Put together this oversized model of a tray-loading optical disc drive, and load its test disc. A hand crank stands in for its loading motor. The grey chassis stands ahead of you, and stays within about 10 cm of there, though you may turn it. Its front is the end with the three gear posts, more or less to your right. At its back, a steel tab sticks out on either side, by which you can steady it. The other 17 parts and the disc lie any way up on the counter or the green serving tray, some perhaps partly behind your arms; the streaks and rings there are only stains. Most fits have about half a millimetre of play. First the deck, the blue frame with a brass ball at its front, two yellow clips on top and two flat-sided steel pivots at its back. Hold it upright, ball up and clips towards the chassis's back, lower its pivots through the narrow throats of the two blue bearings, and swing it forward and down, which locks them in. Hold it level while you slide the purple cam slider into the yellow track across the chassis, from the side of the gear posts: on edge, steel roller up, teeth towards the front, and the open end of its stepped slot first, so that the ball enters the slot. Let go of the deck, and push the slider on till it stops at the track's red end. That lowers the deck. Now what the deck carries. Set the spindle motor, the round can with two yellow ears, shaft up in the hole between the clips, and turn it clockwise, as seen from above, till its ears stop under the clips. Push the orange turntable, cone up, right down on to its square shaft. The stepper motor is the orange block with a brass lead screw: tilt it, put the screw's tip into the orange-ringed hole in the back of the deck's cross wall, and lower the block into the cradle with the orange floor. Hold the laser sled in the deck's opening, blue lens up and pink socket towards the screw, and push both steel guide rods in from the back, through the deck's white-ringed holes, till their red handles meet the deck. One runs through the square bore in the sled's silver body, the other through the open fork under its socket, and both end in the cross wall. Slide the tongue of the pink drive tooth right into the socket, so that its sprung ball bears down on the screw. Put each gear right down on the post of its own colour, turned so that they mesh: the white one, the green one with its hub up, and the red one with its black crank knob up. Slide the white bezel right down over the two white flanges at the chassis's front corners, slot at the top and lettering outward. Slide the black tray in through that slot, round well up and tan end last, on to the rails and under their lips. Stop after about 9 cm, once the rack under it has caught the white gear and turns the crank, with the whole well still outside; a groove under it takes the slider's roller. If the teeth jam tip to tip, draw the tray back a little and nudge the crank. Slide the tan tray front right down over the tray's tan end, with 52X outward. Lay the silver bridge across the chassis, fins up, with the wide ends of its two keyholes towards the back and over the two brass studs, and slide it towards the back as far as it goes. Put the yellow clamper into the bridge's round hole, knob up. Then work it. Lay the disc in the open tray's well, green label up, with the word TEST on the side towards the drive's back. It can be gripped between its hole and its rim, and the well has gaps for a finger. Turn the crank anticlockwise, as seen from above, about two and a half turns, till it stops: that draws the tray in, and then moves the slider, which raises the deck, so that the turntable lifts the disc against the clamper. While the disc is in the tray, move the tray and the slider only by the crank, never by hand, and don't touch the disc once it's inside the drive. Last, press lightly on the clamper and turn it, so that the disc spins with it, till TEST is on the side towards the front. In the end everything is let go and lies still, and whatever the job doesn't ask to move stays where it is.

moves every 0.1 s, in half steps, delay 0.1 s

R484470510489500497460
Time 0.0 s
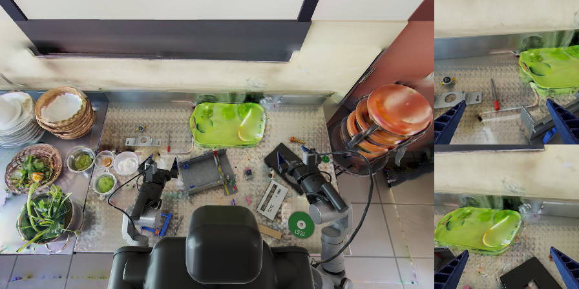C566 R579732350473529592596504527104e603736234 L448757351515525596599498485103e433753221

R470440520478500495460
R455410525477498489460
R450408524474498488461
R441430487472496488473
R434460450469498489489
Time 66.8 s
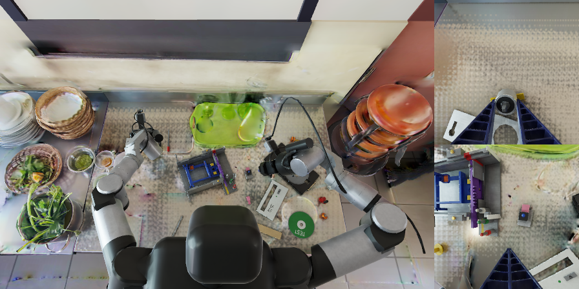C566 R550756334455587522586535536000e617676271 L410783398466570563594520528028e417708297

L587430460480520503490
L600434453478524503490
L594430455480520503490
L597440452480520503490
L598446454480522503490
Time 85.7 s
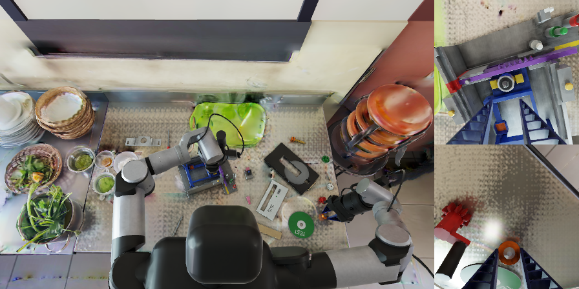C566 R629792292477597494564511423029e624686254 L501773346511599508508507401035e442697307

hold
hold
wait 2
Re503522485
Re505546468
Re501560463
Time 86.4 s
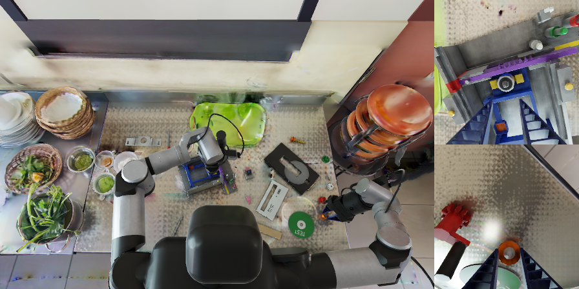C566 R630792292477597494564510424029e624689252 L501773346511599508508507401035e442697307

Re496564468
Re491566473
Re487568481
Re483570488
Re478568495
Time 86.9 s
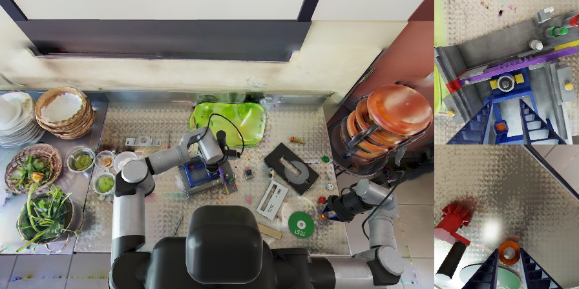C566 R630792292477597494564510424028e622706245 L501773346511599508508507401035e442697307

Re474564502
hold
hold
hold
hold
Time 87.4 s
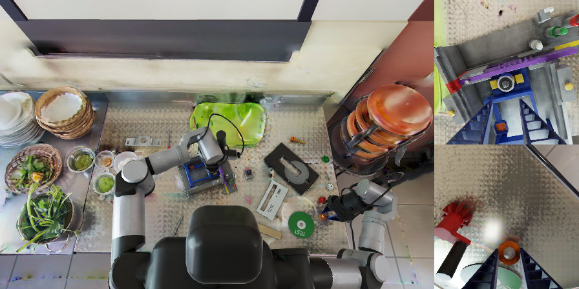C566 R629792293477597494564511424028e619716244 L501773346511599508508507401035e440697307

L466490494
L433478487
L407472481
L402468476
L396468478
L398468477
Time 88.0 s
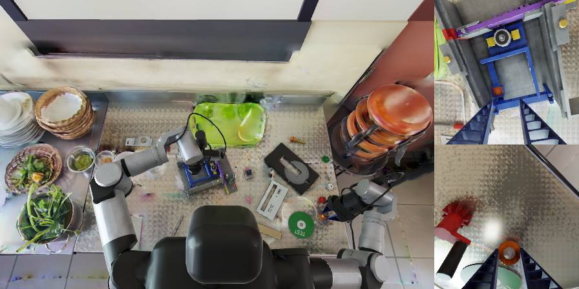C566 R629792293477597494564511424028e619716244 L481767342511599508508507401035e422692303

L397468475
L397468475
L400468477
L400468479
L422476484
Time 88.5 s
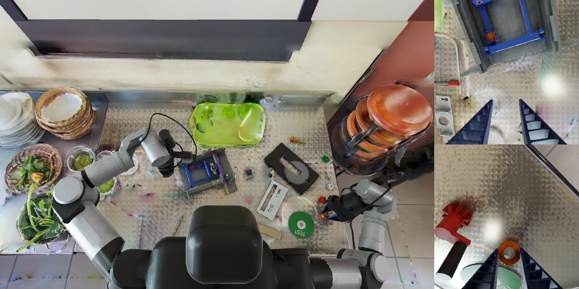C566 R629792293477597494564511424028e619716244 L451757336511599508507507401035e400685290

L444482489
L474492494
L493498498e495508497
L501502498e500510500
hold
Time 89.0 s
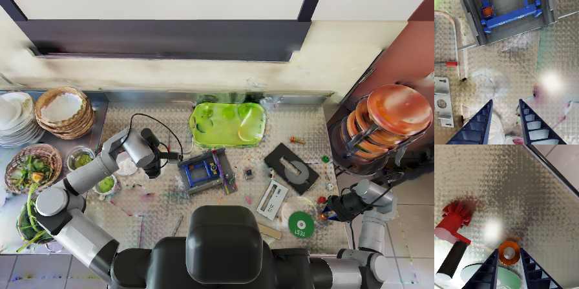C566 R629792293477597494564511424028e619715244 L445754334511599508508507401035e394683284

hold
hold
R490466502500494502490
R481432507501488504490
R449426527510468506490
R413440540515450511490e514464507
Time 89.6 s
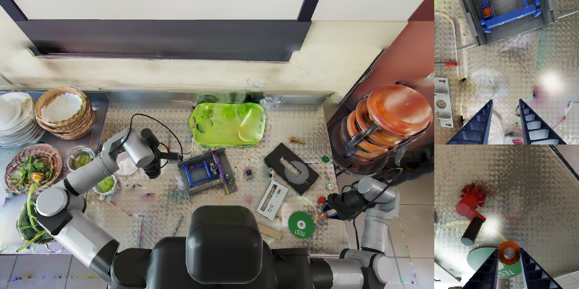C566 R625784294474596493569513429028e620713245 L445754334511599508508507401035e394683284

R398444545517442512490e512460518
R403448542517442510490
R398448545519442512490
R396446546521442511490e500476543
R392462547521442511490e497478546
